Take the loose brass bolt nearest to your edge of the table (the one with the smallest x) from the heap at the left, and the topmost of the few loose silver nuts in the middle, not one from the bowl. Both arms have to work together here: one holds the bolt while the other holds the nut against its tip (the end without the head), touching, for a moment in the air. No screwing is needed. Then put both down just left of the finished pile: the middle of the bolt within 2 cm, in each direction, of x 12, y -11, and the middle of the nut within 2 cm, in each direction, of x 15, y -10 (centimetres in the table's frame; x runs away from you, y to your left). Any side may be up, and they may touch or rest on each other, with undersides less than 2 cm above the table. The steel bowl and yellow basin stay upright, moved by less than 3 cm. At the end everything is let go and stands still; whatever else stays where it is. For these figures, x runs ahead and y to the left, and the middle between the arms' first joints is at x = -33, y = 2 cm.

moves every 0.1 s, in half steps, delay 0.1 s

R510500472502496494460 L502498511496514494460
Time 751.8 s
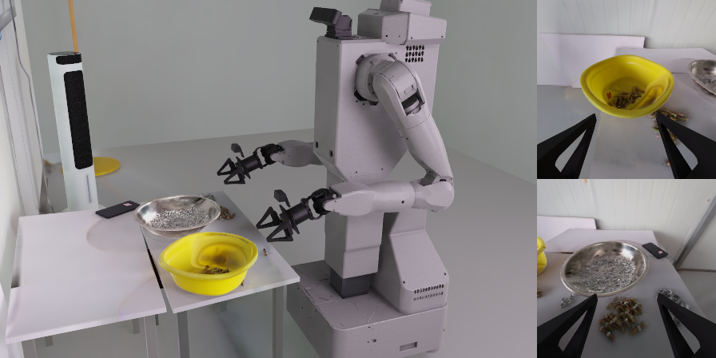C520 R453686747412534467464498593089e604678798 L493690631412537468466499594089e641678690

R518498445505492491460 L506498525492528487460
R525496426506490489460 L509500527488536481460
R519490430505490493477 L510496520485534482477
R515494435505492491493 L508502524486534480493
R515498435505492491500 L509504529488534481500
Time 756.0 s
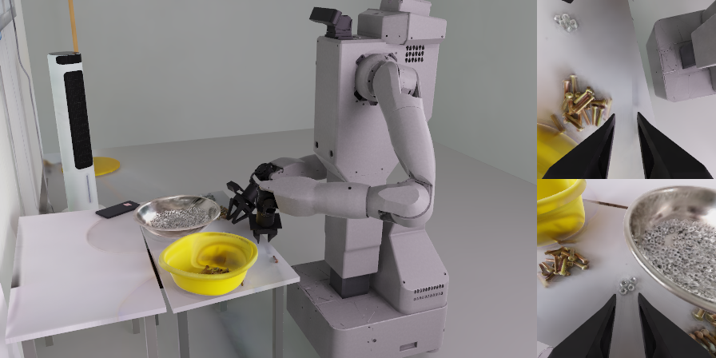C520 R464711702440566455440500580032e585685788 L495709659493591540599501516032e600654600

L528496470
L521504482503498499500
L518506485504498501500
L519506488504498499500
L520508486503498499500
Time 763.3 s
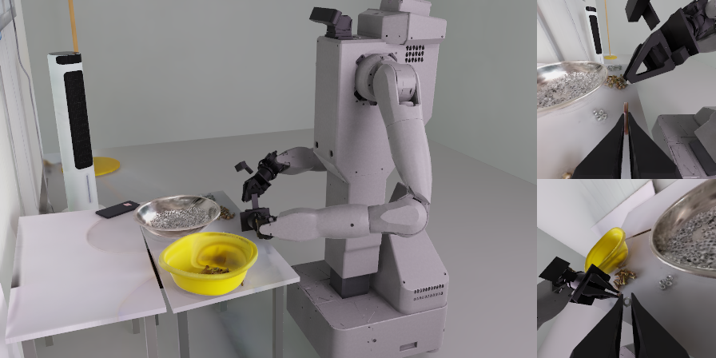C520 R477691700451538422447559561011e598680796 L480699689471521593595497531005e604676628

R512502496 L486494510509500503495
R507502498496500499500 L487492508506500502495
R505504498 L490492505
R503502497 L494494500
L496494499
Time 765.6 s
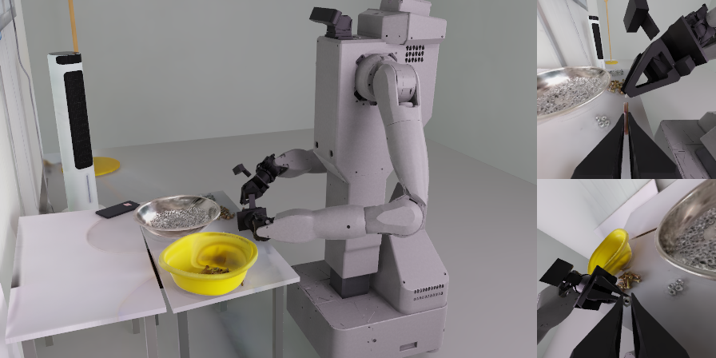C520 R476692695452536420449562559011e593682797 L477698691470517594595497531005e601677631

R495504492
R498506493e485502512
R501508492e486502514
R500508494
R498508499
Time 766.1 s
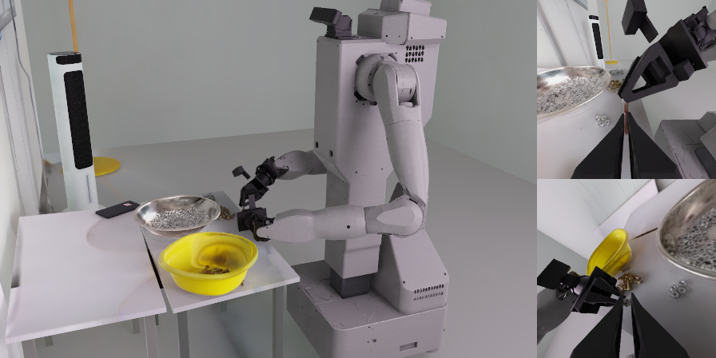C520 R475693693451536420448562559011e591682798 L477699690470517594595497531005e601677631

R500504500
hold
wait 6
R492496527509500503500 L501504496488500498495
R484492556519500507500 L502508494474502495495
R486490550515500505500 L502504494479502494495
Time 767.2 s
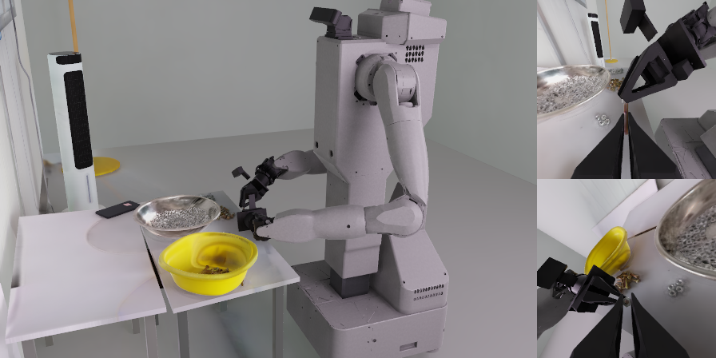C520 R475693695452539421448559561011e590682800 L478699691471521593595498530005e601676630

R482500555520502509500 L500508483475500493495
R488514557528502510500e476490561 L499516480468498488495
R487530561535500510500e469488569 L503520480462500488495
R477536564536500513500 L502510484463502491495
R472546549535502515500 L499512480463502491495
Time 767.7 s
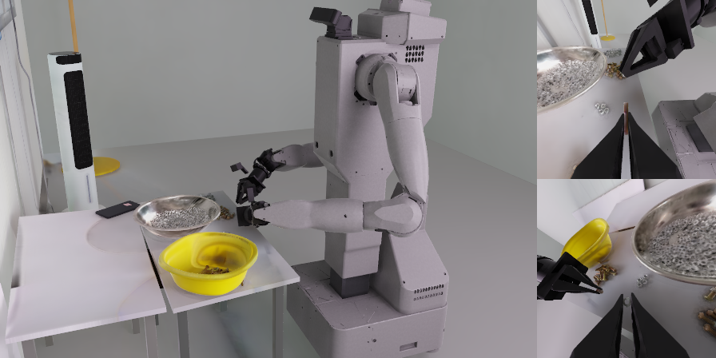C520 R471697709448552433444539573011e584680812 L478701690475544586596499529005e599673624

R471552534533502514500 L499512478463502491495
R471558521534500512500e453498525 L497512478463500491495
R471554515530500511500e450500520 L500510481467500490495
R474532512520500509500 L499506485477500494495
R478524507512502507500 L499506485482500496495
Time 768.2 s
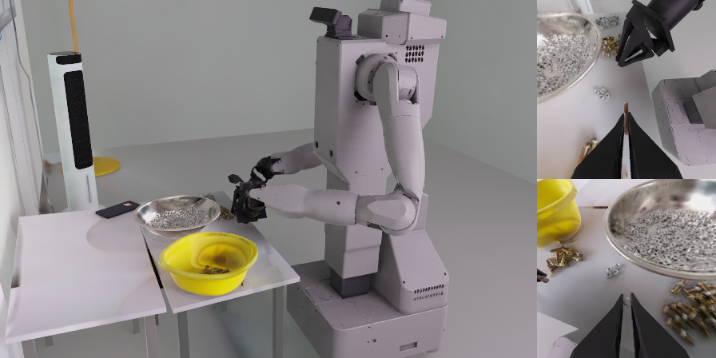C520 R465711717442564450442511581011e576679818 L478703688480568571596500527005e593669618

R482524502511502506500 L499508485483498494495
R485526499507500505500e475500504 L501508485483498494495
R486520497505500504500e474500508 L500506489487500495495
R486514503505500504500 L500504487489500496495
R486510503505502504500 L500506487491498497495
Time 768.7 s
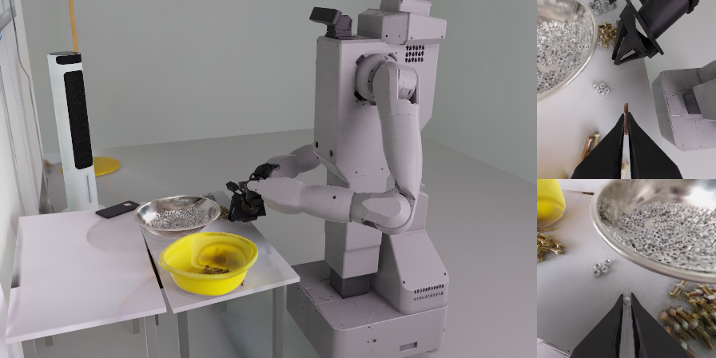C520 R462718717439566456442502582011e571680819 L478704687484576563597500525005e589667615

R489508500 L500508487491498497495
R492508499 L503510486482498496495
R492508497e485498507 L502512484475498493495
R495508496e482498508 L500506483475500493495
R494502498 L495500485486498497495
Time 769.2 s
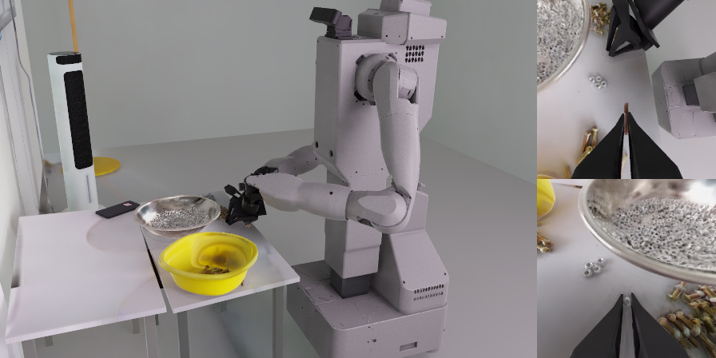C520 R461721717439566457443500582011e569680819 L480706686488585552597499524005e586665614

R493498502 L494498487494498500495
R497498501 L498502489
L500506489
L502508490
L502508490
L503506492
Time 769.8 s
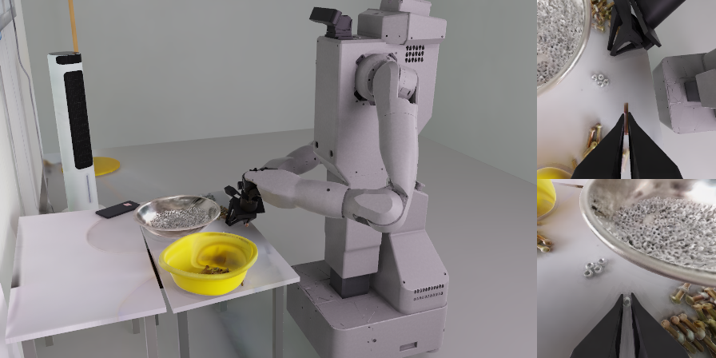C520 R460721717438566457443500582011e568680820 L478705685487586550597501524005e584664613

L501504496
hold
hold
R498498499500500500517
R498498499500500500517
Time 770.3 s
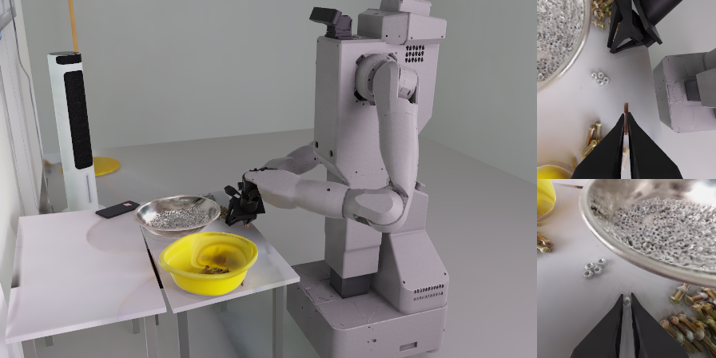C520 R460721717438566457443500582013e568680820 L479705685487586549597500525005e584664613

R500500500500500500512
hold
hold
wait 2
R504484501
R506468502
